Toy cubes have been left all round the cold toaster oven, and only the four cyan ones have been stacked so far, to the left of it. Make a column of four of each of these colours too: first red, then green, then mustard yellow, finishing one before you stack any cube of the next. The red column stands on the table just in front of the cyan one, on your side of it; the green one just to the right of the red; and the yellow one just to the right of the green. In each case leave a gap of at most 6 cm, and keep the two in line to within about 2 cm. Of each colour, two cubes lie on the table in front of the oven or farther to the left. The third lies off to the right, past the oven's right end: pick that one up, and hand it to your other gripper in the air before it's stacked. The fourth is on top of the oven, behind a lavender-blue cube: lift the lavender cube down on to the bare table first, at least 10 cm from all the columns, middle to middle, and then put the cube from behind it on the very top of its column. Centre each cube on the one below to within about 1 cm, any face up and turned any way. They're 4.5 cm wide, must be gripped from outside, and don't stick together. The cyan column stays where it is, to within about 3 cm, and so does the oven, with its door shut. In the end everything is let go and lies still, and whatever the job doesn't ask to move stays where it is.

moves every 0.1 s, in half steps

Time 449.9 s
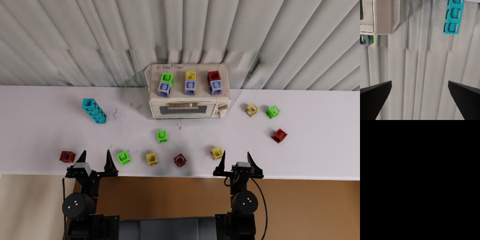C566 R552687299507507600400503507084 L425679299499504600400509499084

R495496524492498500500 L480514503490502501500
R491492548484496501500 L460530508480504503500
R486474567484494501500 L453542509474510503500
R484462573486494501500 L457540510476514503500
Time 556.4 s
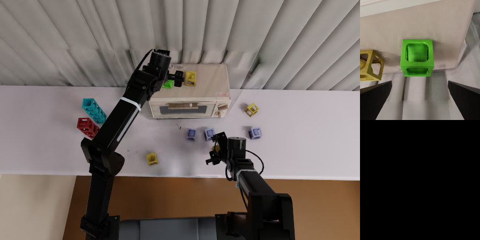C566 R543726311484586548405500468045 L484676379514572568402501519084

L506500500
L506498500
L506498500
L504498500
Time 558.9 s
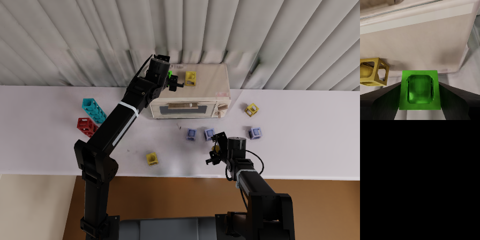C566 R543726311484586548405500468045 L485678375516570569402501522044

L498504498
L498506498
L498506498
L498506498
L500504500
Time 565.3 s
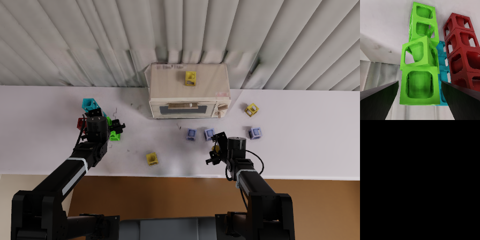C566 R543726311484586548405500467045 L419705335480571568404501471063

L502452502
L502442500498504502500
L502450494494508504500
L513466477485520509521
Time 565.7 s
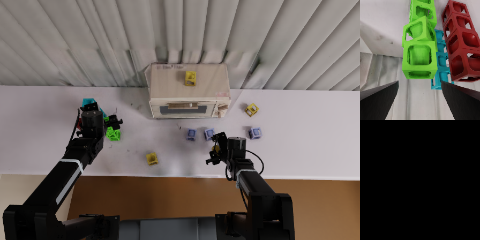C566 R543726311484586548405500467045 L419695335480570568404500472063

L528472466479530513521
L540488458477536515512
L547500457477538515500
L547512457475540515500
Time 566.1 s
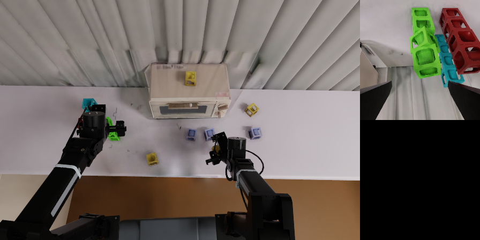C566 R543726311484586548405500467045 L426692328487578562401488494084

L546516459477540513500
L546522463477542511500
L548526465477542511500
L550532465477542509500
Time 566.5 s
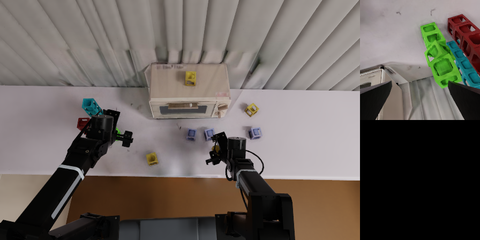C566 R543726311484586548405500467045 L434696322494585553404481521084

L550534467477540509500
L550538469477540509500
L552542471477542509500
L549544475478542507500
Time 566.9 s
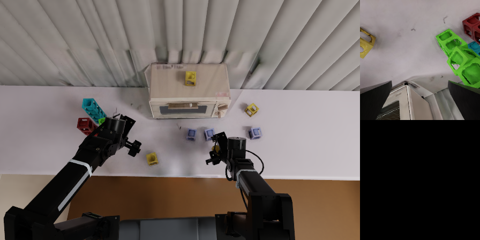C566 R543726311484586548405500467045 L441702317500590543412479543084

L549544477478542507500
L547542477478540507500
L545540478478540507500
L539538482478540505500
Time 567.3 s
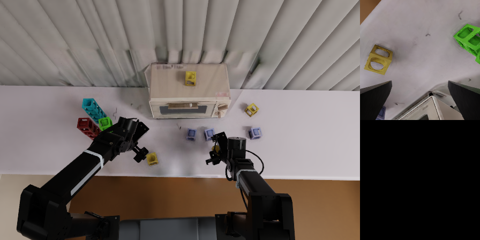C566 R543726311484586548405500467045 L450712314503596528428483568084

L535536482478540505500
L531530484480536505500
L529528484480534505500
L525524483480532505500
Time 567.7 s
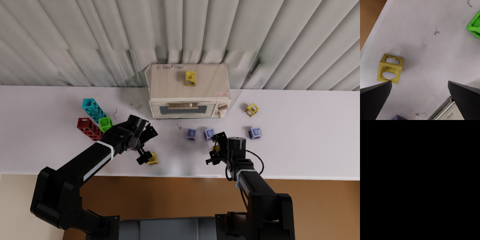C566 R543726311484586548405500467045 L455717313503599516445488583084

L521520483482530503500
L515512485488520501500
L513510487488518501500
L513512489486518501500
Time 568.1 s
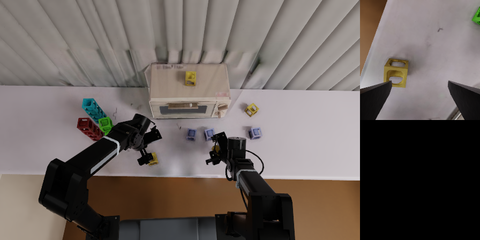C566 R543726311484586548405500467045 L458720312502600510456492590084

L511510487488516501500
L511510485488516501500
L513510487488516501500
L513512487486518501500
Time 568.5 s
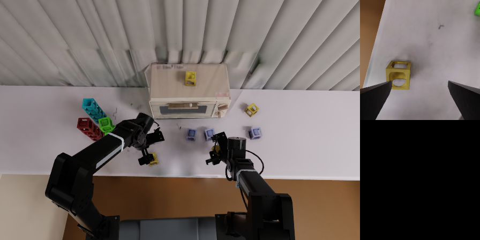C566 R543726311484586548405500467045 L459722312500600505465496593084

L511510485486518501500
L509506486490512499500
L507502486492506500500
L505500488494502498500
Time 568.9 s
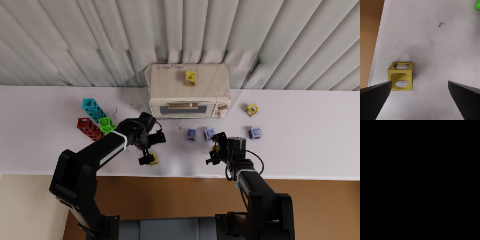C566 R543726311484586548405500467045 L460723312499600502470498595084

L505502488494502498500
L503502488494502498500
L503502488494502498500
L503502490
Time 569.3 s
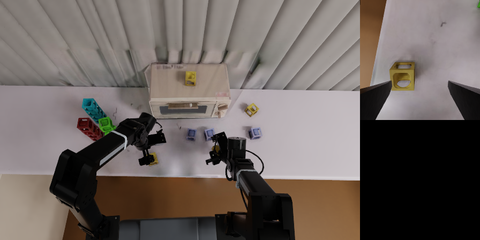C566 R543726311484586548405500467045 L460723311500600501470500596084

L502502494
hold
hold
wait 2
L513512487
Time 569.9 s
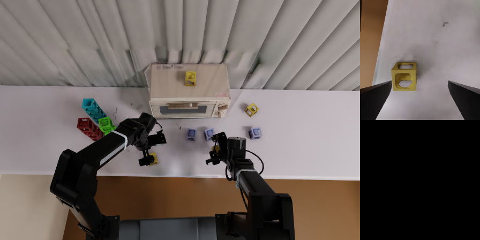C566 R543726311484586548405500467045 L461723310500600499471501596084

L526524471
L534538470
L533546478
L521552491
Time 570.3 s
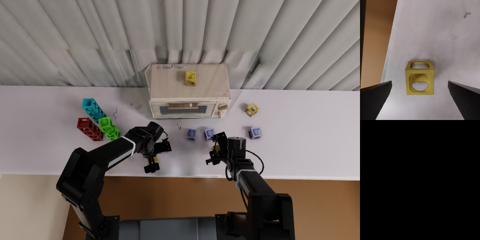C566 R543726311484586548405500467045 L466731303500600498473502596084

L510554501
L504544508504496498460
L502534508504496500460
L502516508504498500460
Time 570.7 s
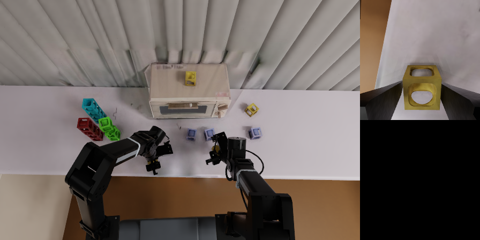C566 R543726311484586548405500467045 L467738303500600498472502596048

L500506506502498500474
L498502504502498500481
L498502504502498500481
L498502504502498500481
L498502504
L498478504
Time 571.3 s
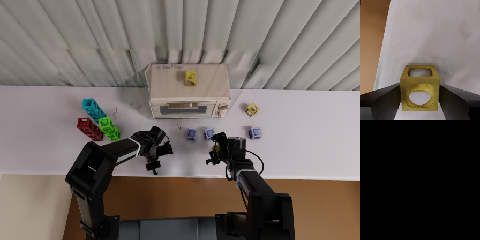C566 R543726311484586548405500467045 L467739304500600499472501596044

L498454504
L498432502
L498428500
L496454496
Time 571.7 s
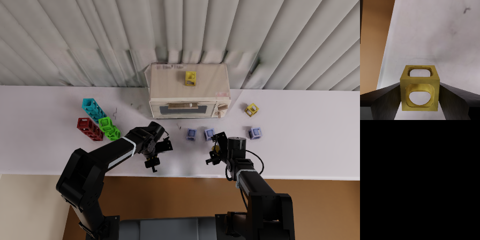C566 R543726311484586548405500467045 L467728305501600500471500596044

L496482494
L496496494
L498496498
L498496498
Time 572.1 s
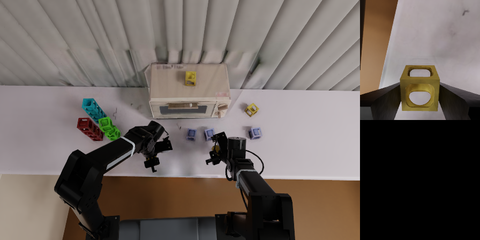C566 R543726311484586548405500467045 L467727304501600499471501596044

L498496498
hold
hold
hold
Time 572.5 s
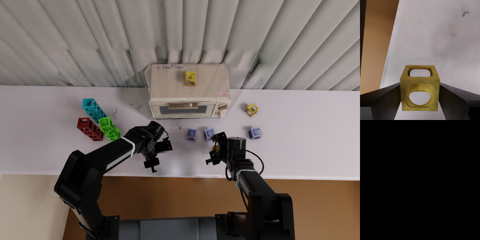C566 R543726311484586548405500467045 L466727304500600499471501596044

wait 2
R488494501508488502490 L487506519500504500490
R474488503514476503490 L472512538500510500490
R462482502520466505490 L457516552500514500490
R458480502522460505490 L455516554500516500490
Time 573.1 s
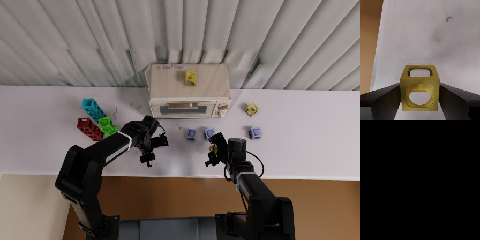C566 R539724312475581552411502455045 L461728311500600499475500597044

R454476503524458505490 L455514556500518500490
R452474503524458505490 L455514556498518500490
R450472503524460507490 L457512554498518500490
R450472501524460507490 L457510550498518500490
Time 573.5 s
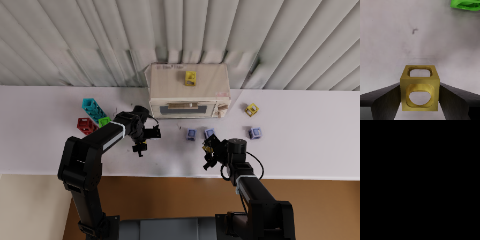C566 R531719313459572555424507435045 L453730323500600500484500599044

R452474501524458507490 L461510544498516498490
R452474501524458505490 L464508538498514498490
R454476499524458505490 L470508530496512498490
R456474502524458505490 L476508527496512498490
